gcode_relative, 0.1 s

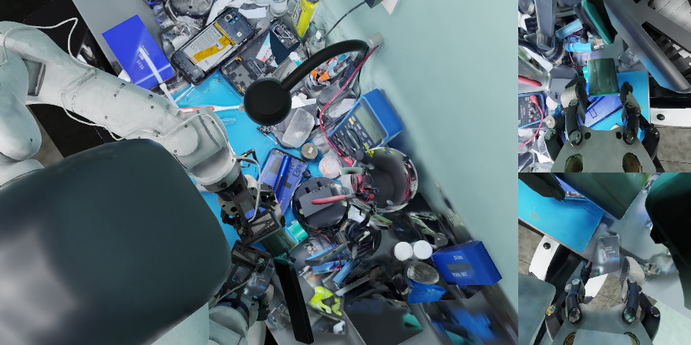R 162 -106 12, 41 17 -89, 50 -86 7, 63. L 250 -28 64, 9 -71 -70, -97 8 -21, 57. Camera 190 -96 1269, 9 13 -99, 82 -58 0

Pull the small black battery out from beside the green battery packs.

T1 G91 G1 X-0.2 Y0.1 Z-1.6 A0.0 B0.0 C0.0 S63.2
T2 G91 G1 X0.0 Y0.0 Z0.0 A0.0 B0.0 C0.0 S44.3
